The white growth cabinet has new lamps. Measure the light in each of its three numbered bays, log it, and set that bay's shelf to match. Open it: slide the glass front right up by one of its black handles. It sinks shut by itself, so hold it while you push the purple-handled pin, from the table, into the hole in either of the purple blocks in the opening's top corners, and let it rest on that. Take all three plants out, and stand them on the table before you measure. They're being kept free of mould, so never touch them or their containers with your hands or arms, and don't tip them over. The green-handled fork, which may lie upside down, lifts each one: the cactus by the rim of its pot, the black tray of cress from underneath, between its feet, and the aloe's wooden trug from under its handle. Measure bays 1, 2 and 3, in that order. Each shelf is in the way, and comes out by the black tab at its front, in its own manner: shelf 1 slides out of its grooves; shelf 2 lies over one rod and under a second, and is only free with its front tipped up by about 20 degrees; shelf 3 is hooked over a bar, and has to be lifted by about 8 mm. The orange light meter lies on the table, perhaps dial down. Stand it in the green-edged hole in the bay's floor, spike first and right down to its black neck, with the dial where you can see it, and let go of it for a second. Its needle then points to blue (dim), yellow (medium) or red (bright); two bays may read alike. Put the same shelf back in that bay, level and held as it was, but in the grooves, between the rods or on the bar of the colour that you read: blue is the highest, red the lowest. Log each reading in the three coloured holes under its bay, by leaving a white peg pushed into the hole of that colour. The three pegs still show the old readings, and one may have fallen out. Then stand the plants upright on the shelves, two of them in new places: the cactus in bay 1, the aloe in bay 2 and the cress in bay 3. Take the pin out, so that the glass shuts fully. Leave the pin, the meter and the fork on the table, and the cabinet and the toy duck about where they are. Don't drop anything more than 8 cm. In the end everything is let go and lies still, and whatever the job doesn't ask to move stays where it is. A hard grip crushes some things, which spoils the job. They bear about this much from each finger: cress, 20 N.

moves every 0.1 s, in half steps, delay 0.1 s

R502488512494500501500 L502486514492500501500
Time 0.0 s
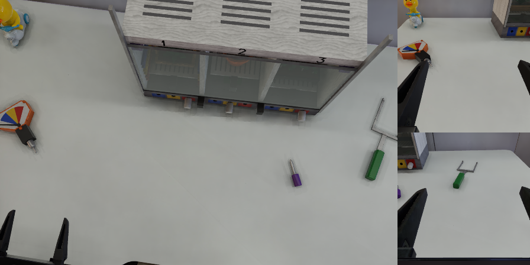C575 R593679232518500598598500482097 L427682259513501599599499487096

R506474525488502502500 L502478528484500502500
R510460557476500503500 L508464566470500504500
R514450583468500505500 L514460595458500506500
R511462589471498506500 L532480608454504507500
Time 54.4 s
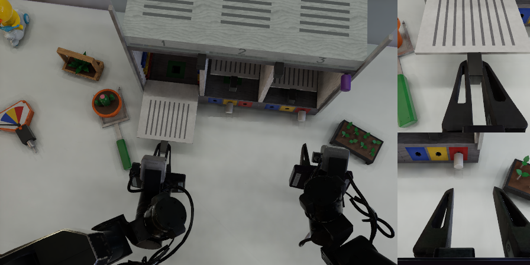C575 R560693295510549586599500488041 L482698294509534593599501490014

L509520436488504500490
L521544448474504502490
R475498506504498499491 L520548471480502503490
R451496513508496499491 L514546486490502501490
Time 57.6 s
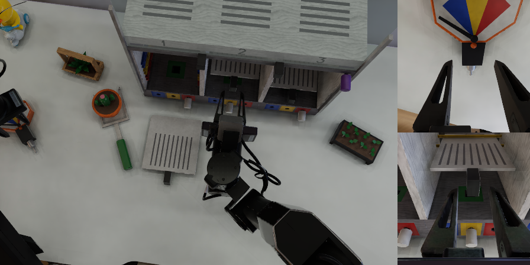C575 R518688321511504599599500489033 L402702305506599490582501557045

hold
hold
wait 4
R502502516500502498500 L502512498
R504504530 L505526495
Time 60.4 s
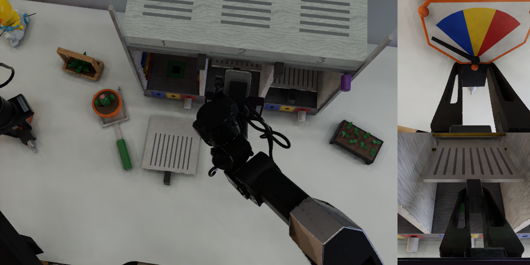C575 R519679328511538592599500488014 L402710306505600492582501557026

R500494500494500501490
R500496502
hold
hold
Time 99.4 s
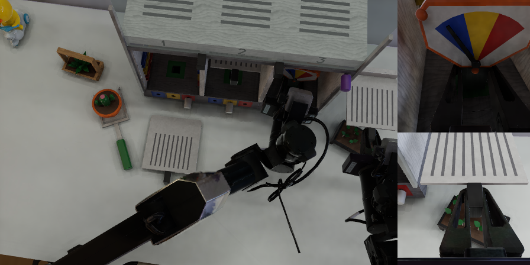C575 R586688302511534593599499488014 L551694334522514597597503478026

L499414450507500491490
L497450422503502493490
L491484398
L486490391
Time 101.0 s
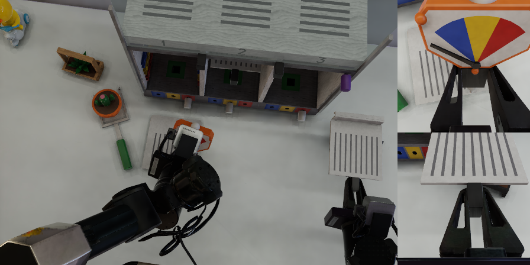C575 R572685275512535593599499488014 L491694291516577562594507467026

R363452500501494504490 L367508461459500512490
R374464521496498501490 L369512461457500512490
R414484537 L369514461457500512490
R450496542497500496490 L369518459457498512490
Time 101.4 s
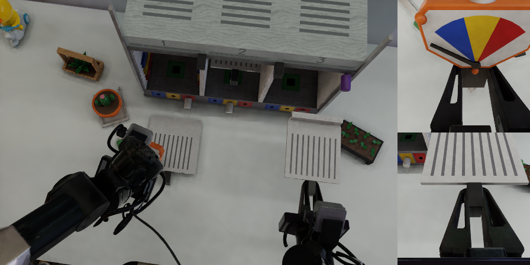C575 R549678275510536593599501489014 L465698282509594534592505462026

R489500560 L373520458457498512490
R505498576500504500490 L377524458456500515490
R518498596502506502490 L393524461462500514490
R518498611 L408524463463500511490
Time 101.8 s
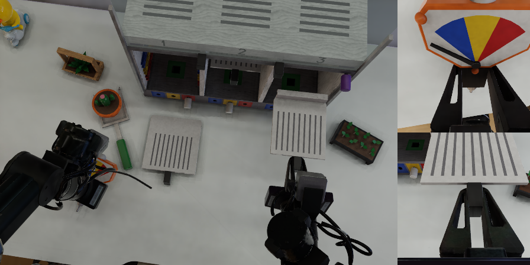C575 R546677287510537592599500489014 L441703274499600504590503457026

R519498614 L442532476477500507490
R517496615 L470540490488498504490
R515498599 L490534499
R512502583500500500490 L496522503500500500490
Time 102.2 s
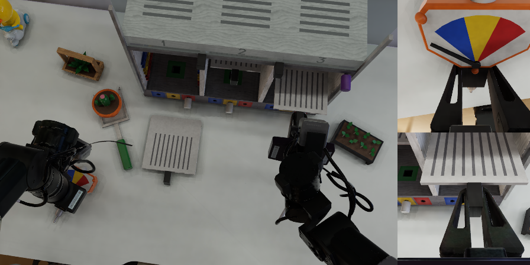C575 R548677309511537592599500488014 L431709269495599490590500456026

R508504555 L501510504502500500520
R508500539 L501504504502500500520
R503498522 L501502504502500500517
R502500514
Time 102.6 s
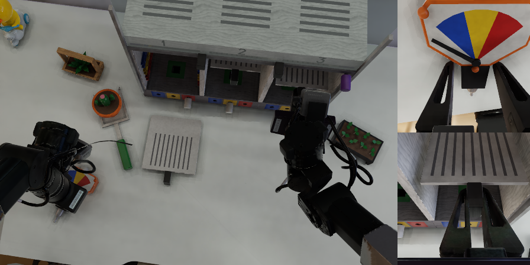C575 R550677319511537592599500489014 L431711270495599491590500456044

R499502506
hold
hold
hold
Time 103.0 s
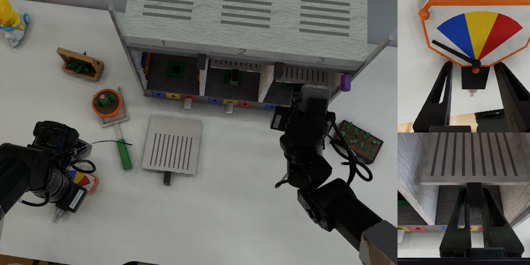C575 R550677321511537592599500488014 L431711270495599491590500456045

hold
R501498508 L503482506502500500500
R502496516502500502490 L503462510504500499500
R505498519 L514440510508502497500
R505502519 L521426503512502496500
R503500518 L546454499527498492486
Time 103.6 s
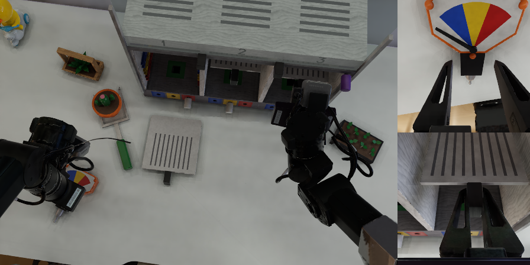C575 R550677323511536593599500489014 L432704270495600492590501456045

R500500514500500500490 L570486498543494488486
R499502508 L590508495552496484492
R500506502496500501490 L596516496558496483500
R500510500 L601518497560496483500
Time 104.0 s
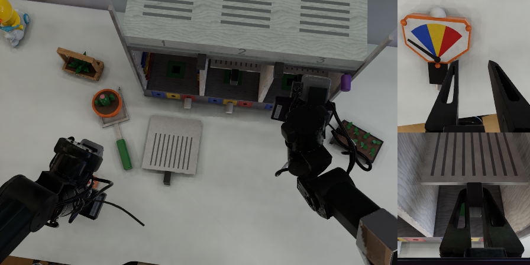C575 R550678325511537592599500489014 L446701271503598522593505465032

R500510500496500501490 L603518497560494483500
R500510498494500501490 L605518499560494483500
R500512498 L605522499558494485500
R500510498502500500490 L599522502555492488500
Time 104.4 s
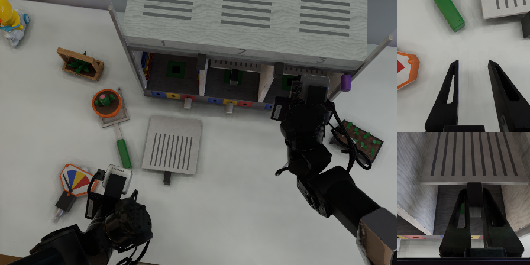C575 R550679325510539592599500489014 L466702274510577563598505479032

R498514498508500499490 L595522502555490488500
R498514498 L569518504539492490500
R498510498 L547516501523496495500
R497506496 L519506503512496498500
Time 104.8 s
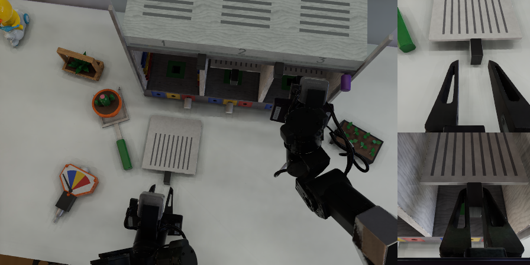C575 R550680326510536593599500489014 L482704275510550586599500488032

R497506496 L510504499
R500506498
R498506498
R500506498
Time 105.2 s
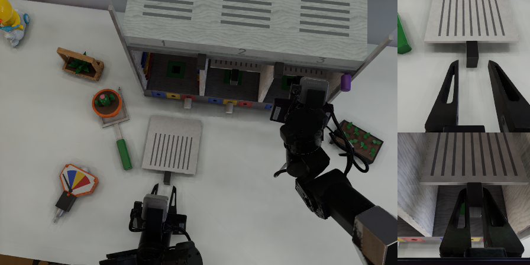C575 R550680326510535593599500489014 L483705275509548587599501489032

R500504498
R498504498
hold
hold
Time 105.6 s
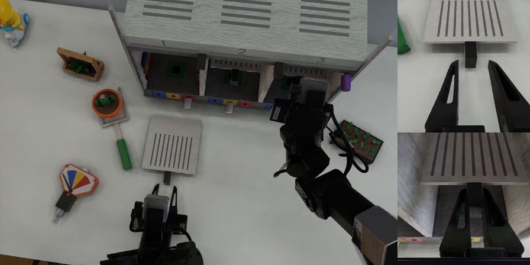C575 R550680326510535593599500489014 L483704275510548587599500489032

hold
R500502498498500500519 L492512511500498502500
R500504498498500500519 L485524522499498504500
R500502500500500500515 L484532527
L490530526
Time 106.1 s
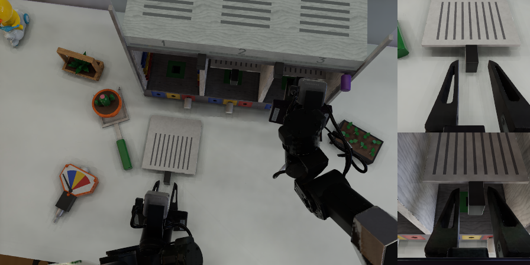C575 R550681325510536593599500489030 L483706278509547588599501489032

R499498480 L497524523
R496494458 L499520518498500500500
R498508432 L497514510498500500468
R504522417500498500500 L495508505500500500468
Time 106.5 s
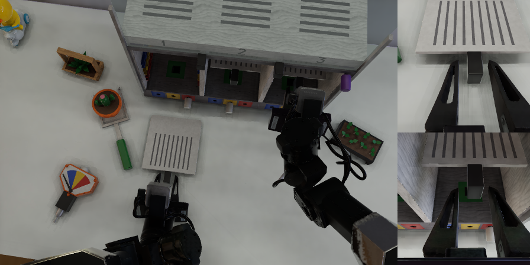C575 R549682320511537592599499489031 L483710282509547588599500489026

R527572423495500497500 L496504501500500500481
R546604441 L498502498500500500486
R547608473500502498500 L500482502500500500486
R538594498502502498500 L503462504501500496486
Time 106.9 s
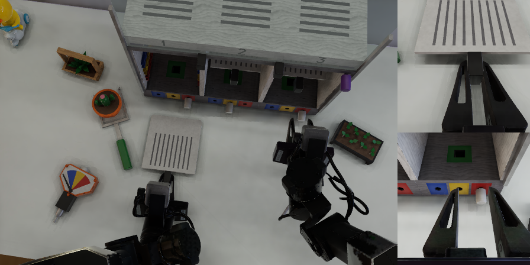C575 R554695307510536593599500489031 L483710282509547588599500489014

R517552522 L499428504505500495490
R506528529502500502500 L495400507511500494490
R501506522 L487398522521498493490
R502496512 L481410535527496492490
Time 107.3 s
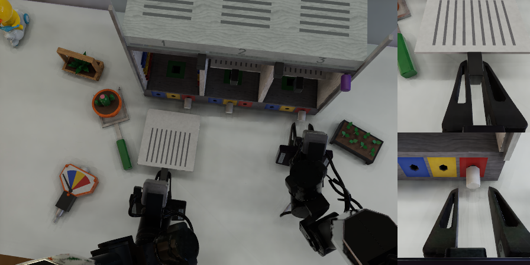C575 R557706310511536593599500489031 L482698283510544589599502488014

R501496504 L490452540517496493490
R501496504 L500484538506500497490
R501496504 L502498524
R502498502 L497502510
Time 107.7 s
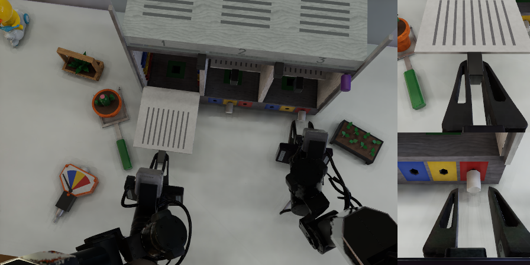C575 R557705311510535593599500489031 L482689289511534593599500488014

hold
hold
hold
hold
hold
